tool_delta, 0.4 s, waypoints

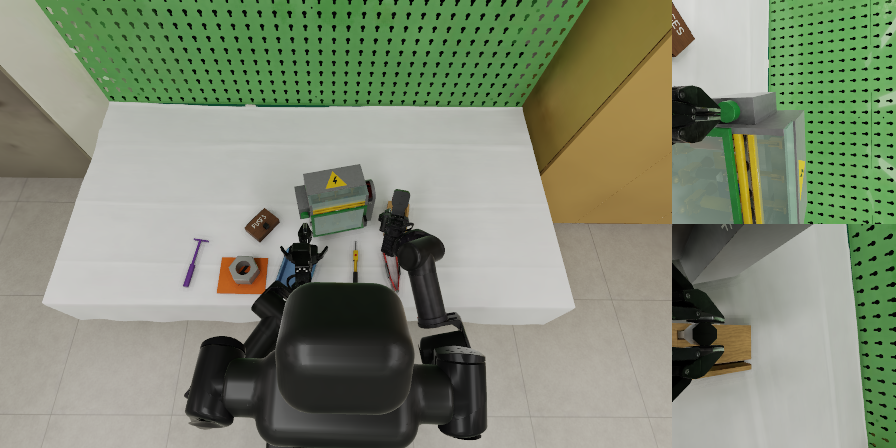R 210 1140 580, 15 68 71, 98 0 -20, 20. L -82 1070 492, 0 17 98, 100 0 0, 0. Camera 1269, 1 90 43, 100 -1 0

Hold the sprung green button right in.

R525499476500500500485 L500500500500500500500
